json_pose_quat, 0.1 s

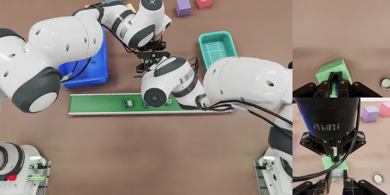R 403 -13 111, 70 1 -71, 2 -100 0, 23. L 474 -4 70, 4 1 -100, 3 -100 -1, 9. Camera -86 0 1038, 34 2 -94, 0 -100 -2
{"right": {"position": [0.403, -0.013, 0.111], "rotation": [0.002, -0.924, -0.010, -0.381], "gripper": 0.023}, "left": {"position": [0.474, -0.004, 0.070], "rotation": [0.005, -1.000, -0.016, -0.020], "gripper": 0.009}}

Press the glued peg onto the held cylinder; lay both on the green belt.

{"right": {"position": [0.428, -0.005, 0.095], "rotation": [0.004, -0.924, -0.013, -0.382], "gripper": 0.000}, "left": {"position": [0.476, -0.004, 0.065], "rotation": [0.006, -1.000, -0.014, -0.023], "gripper": 0.000}}
